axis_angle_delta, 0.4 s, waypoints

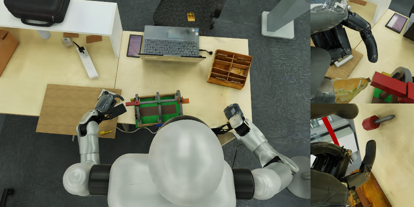R 354 -371 28, 8 -51 -86, 88 44 -17, 35, tips 26 107 127, 18 147 136, 2 107 74, -19 110 78, -39 109 74. L 368 219 186, 11 -69 -72, -99 -14 -1, 27, tips 55 -112 114, 58 -146 129, 28 -105 67, 7 -114 72, -12 -119 68. Camera -21 46 1323, 33 1 -94, 3 -100 0

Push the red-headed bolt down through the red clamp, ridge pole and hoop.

right position: 0.2 0.0 -0.3; rotation: -0.43 -0.40 0.81 0.3; gripper: 3.3; thumb: 0.0 0.0 0.0; index: 0.0 0.0 0.0
left position: 0.0 0.0 0.0; gripper: 3.2; thumb: 0.0 0.0 0.0; index: 0.0 0.1 0.0
